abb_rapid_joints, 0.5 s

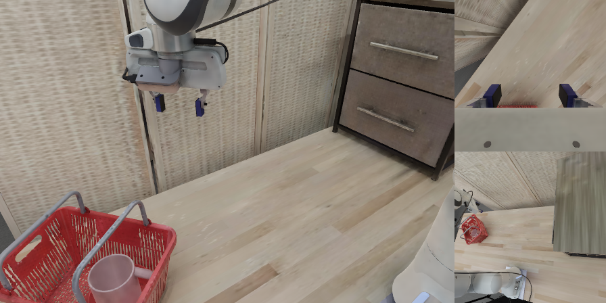R joints 7 3 20 -121 -1 124 -58, 492 250 299, 0 0 -100, -75 -66 0, 79. Camera -72 490 566, 72 -45 -53, -54 -84 -2
MoveAbsJ [7.2,3.4,20.0,-121.1,-1.0,124.1,-58.5], vmax, fine, tool0;
g_MoveTo 78.8;

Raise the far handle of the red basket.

Stop;
